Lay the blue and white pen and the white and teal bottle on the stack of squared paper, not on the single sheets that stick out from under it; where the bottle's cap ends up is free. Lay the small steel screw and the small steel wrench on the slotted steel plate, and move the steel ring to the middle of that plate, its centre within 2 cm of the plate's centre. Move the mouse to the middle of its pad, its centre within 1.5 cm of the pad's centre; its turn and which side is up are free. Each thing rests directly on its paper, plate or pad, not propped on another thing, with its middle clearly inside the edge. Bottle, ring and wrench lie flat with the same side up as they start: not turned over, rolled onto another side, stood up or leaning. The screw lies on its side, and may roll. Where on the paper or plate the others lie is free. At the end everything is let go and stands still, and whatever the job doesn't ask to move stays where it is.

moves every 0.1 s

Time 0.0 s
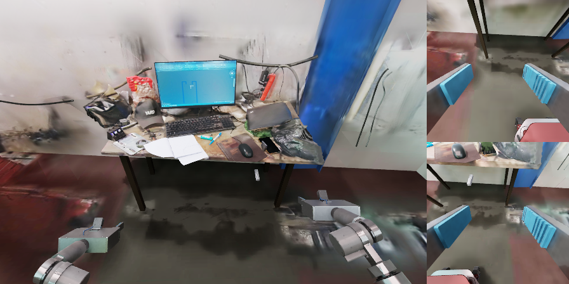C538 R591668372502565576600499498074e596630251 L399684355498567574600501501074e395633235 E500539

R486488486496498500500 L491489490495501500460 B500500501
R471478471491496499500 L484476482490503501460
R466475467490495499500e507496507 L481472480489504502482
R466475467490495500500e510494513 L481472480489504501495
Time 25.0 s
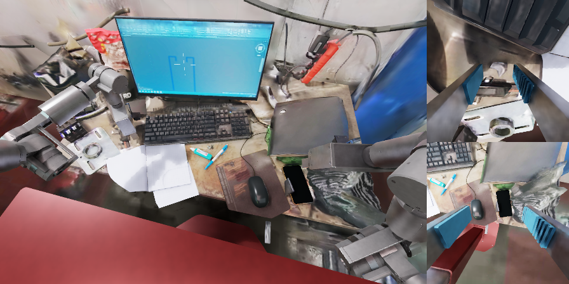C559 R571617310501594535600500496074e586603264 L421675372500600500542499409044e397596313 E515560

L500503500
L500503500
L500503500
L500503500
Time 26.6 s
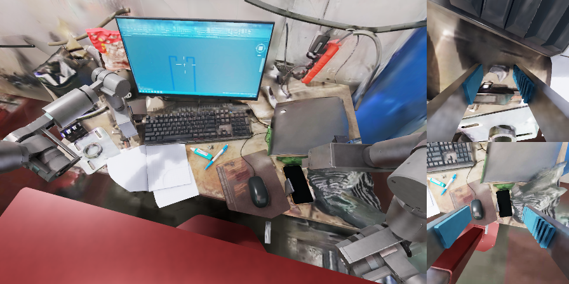C559 R571617310501594535600500496074e586603264 L421679372500600500542500409044e398597313 E515560

hold
hold
hold
L500500500500500500474
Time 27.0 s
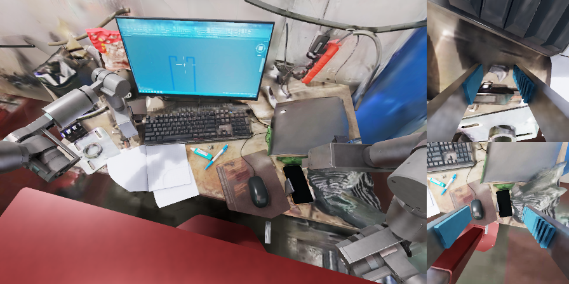C559 R571617310501594535600500496074e586603264 L422679372500600500541500409036e398597313 E515560

L500500500500500500474
L500500500500500500489
L500500500500500500489
L500499500500500500489
L500497500
L500496500
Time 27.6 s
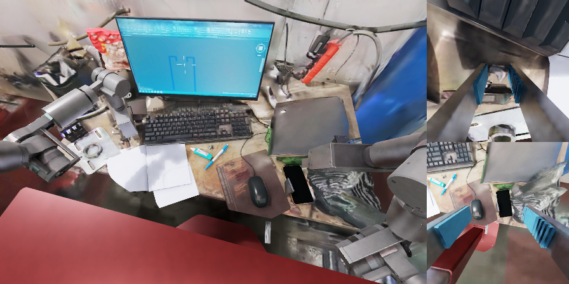C559 R571617310501594535600500496074e586603264 L422678372501600500541499409029e397597313 E515560

L500487500
L500479500
L491474493500497500490
L483470487500493500490
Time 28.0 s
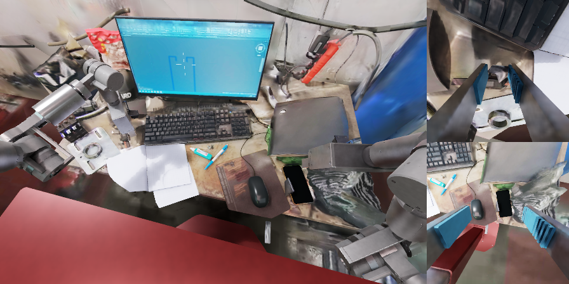C559 R571617310501594535600500496074e586603264 L420669370501600500544499410029e394596312 E515560

L487483491500496500490
L497496497
hold
hold
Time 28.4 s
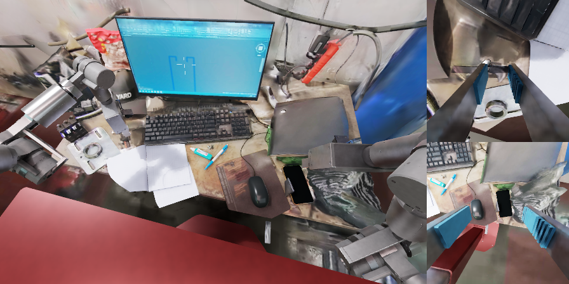C559 R571617310501594535600500496074e586603264 L417666368501600500546500411029e390597310 E515560

hold
L495502496e496502497
L482507484499499500490e484507485
L468509472e472511472
L461507466e466511465
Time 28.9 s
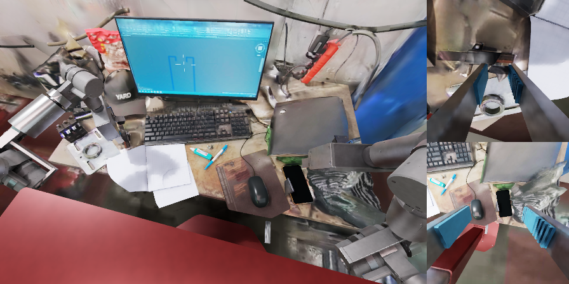C559 R571617310501594535600500496074e586603264 L409669360501600499547499412029e384600303 E515560

L464504468501500501490e468506467
L476501479e478502477
L489500491e492500491
L498500498
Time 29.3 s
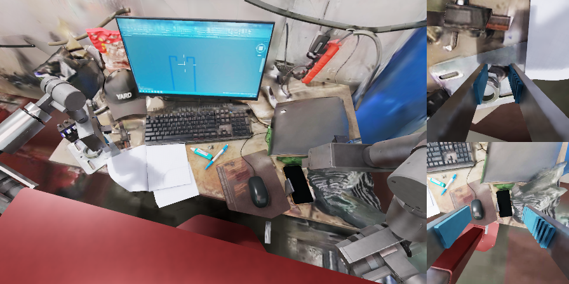C559 R571617310501594535600500496074e586603264 L401669353500600500547500412029e376601295 E515560

hold
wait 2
L500505500
L500512500
L500514500
